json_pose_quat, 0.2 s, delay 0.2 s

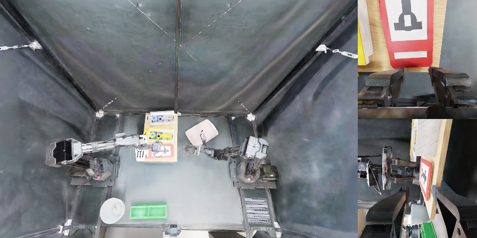R 124 -43 130, 19 98 -4, 11 -6 -99, 30. L 93 200 130, -1 1 -100, -100 -2 1, 39. Camera -164 1 1135, 44 -2 -90, 1 -100 3
{"right": {"position": [0.124, -0.043, 0.130], "rotation": [0.684, -0.721, 0.025, -0.106], "gripper": 0.030}, "left": {"position": [0.093, 0.200, 0.130], "rotation": [0.000, -0.712, 0.702, 0.009], "gripper": 0.039}}

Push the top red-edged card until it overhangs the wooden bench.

{"right": {"position": [0.121, -0.042, 0.110], "rotation": [0.694, -0.716, 0.048, -0.061]}, "left": {"position": [0.100, 0.194, 0.128], "rotation": [0.001, -0.729, 0.685, 0.008], "gripper": 0.040}}
